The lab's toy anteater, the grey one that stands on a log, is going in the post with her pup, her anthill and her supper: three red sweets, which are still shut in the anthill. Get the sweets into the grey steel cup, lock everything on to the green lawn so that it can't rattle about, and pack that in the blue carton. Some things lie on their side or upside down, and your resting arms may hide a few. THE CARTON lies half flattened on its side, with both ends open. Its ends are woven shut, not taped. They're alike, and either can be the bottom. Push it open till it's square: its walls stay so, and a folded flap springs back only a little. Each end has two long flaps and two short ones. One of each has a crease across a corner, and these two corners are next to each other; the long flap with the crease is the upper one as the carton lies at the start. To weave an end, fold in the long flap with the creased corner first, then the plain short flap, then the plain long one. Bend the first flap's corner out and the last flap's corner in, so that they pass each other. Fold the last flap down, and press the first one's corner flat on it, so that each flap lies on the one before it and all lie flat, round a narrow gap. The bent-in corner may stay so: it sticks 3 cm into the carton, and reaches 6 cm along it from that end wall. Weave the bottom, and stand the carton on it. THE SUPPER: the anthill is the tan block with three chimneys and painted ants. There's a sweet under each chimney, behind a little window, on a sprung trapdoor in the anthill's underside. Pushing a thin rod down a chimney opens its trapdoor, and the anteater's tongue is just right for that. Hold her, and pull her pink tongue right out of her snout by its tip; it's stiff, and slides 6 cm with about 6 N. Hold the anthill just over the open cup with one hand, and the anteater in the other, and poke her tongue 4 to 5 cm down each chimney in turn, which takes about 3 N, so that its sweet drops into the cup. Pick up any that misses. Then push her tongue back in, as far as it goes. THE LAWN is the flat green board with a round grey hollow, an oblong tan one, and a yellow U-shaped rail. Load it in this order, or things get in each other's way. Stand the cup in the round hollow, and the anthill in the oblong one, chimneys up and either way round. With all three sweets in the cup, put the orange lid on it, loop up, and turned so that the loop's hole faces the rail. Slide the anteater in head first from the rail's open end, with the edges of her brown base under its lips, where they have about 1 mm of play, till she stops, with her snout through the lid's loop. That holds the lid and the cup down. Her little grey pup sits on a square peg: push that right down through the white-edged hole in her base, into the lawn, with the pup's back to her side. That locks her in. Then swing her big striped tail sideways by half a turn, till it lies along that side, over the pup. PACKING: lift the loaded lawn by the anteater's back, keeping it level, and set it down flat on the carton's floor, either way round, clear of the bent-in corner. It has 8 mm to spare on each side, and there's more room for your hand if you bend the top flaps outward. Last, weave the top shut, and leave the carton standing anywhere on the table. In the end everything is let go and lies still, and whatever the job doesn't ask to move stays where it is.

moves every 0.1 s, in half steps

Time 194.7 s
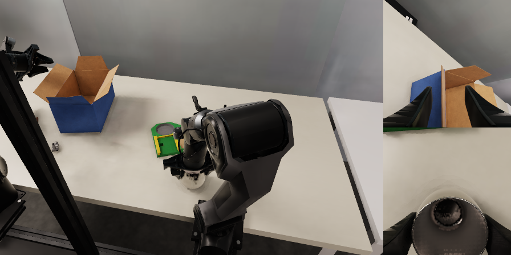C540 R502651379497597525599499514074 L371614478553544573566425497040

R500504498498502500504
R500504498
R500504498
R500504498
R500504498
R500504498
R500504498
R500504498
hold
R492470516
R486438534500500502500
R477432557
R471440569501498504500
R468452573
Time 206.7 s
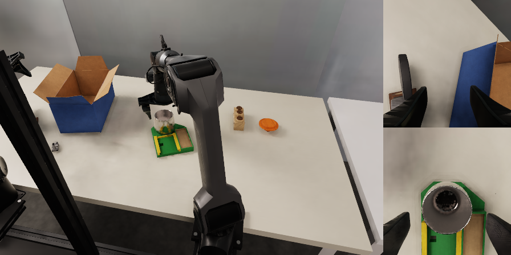C540 R478639435495597523597499524093 L354619458528581552586455525053

L477526454467492535500
L480526458469492534500
L482528457470492536500
L482528459471492536500
L482528459475492533500
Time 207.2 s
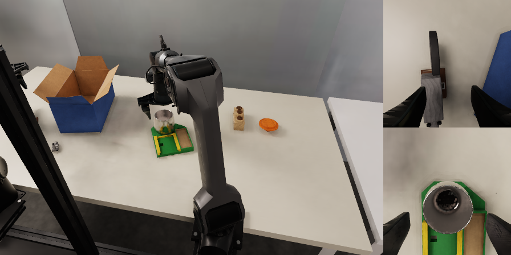C540 R478639435495597523597499523093 L350624449504595532592484536055

L486524466479492525500
L491526478485494516500
L493526487490496511500
L494528491494498508500
L497528495495498505500
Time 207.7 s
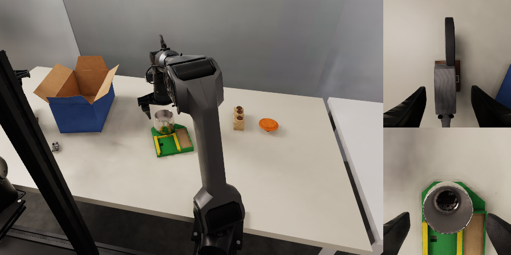C540 R478639435495597523597499523093 L348628445494597523592496540055

L496528499495500505500
L497528503498500507500
L497528503498500507500
L497524503
L497518505
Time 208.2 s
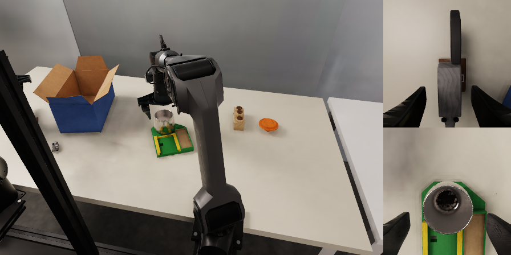C540 R478639435495597523597499523093 L347631444491597521592500540055

L499512506
L501512506
L501510506
L501510506
L501510506
L501510506
L499510506
L499508504
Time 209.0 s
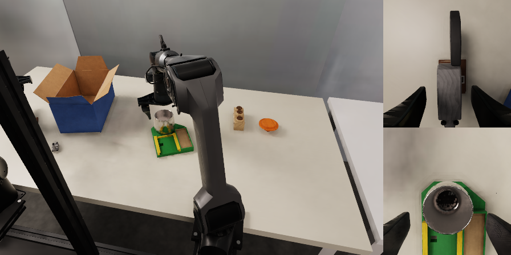C540 R478639435495597523597499523093 L347632445491597521592500540055

L500506502
L500504500
hold
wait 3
L499518504
L499530506504500501500
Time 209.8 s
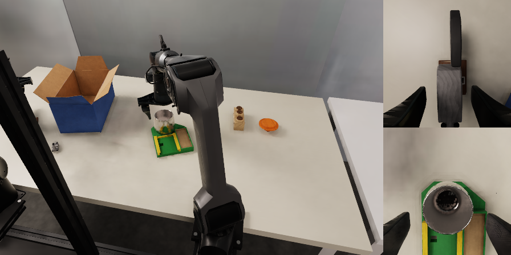C540 R478639435495597523597499523093 L347634445490597521592500540055

L498536509
L498532509
L499522506
L499518504
L497516505
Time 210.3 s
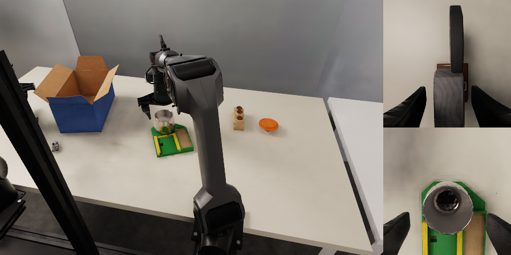C540 R478639435495597523597499523093 L347640446490597523592500540055

L498518507
L497518505
L497518505
L497512503
L499506502
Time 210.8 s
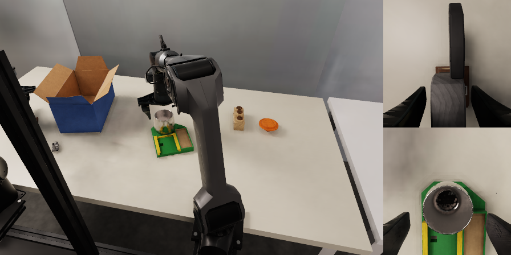C540 R478639435495597523597499523093 L347643447490597523592500540055

hold
hold
hold
L498502500502500500460
L498502500502500500460
L498500499502500500460
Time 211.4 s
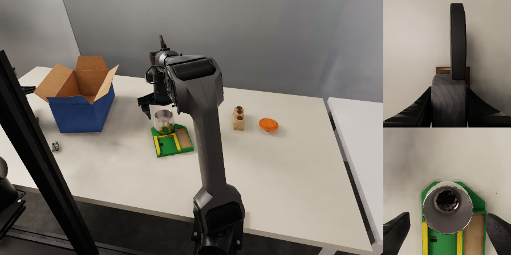C540 R478639435495597523597499523093 L347643447490597523592500540034

L498500499500500500467
L498500500500500500467
L498500499500500500467
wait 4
L500494500
L500488500
L500482500
L500476500
L500476500
L499478502
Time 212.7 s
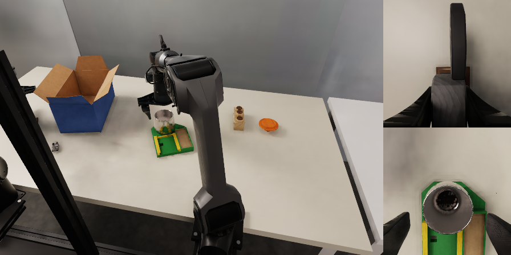C540 R478639435495597523597499523093 L347642446490597522592500540034

L499480502
L499480502
L499480504
L499482502
L499482502
L499482504
L499482504
L499482502
L499482504
L499482504
L499482502
L499482502
L499482502
L499482504
L499482504
L499484504
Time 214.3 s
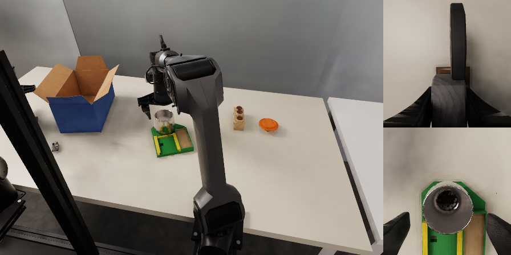C540 R478639435495597523597499523093 L347642446490597522592500540034

L499486502
L499488502
L499488502
L499488502
L499488502
L499488502
L499490502
L500494502
hold
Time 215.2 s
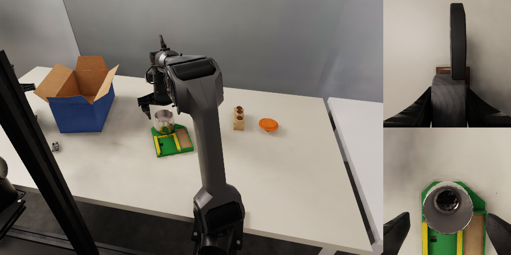C540 R478639435495597523597499523093 L347640447490597523592500540034

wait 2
R495492497501502506496 L497468503502498500490
R490484494505504511500 L493440504504498501490
R487482491506506515500 L493430504
R484476492508508517495 L485428508509500504490
R484474494510508518495 L478428511512498507490
